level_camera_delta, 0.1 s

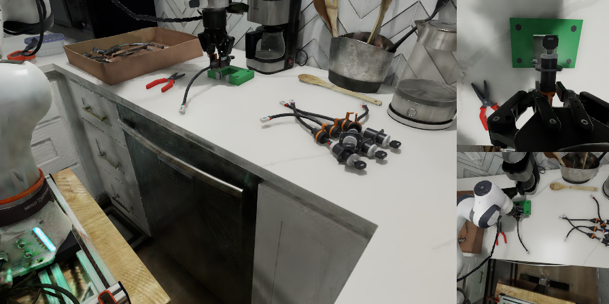R -42 317 957, 2 100 0, 78 -2 -63, 31. Camera 392, -1 58 81, 100 2 0

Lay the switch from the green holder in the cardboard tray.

R479435506499485503469
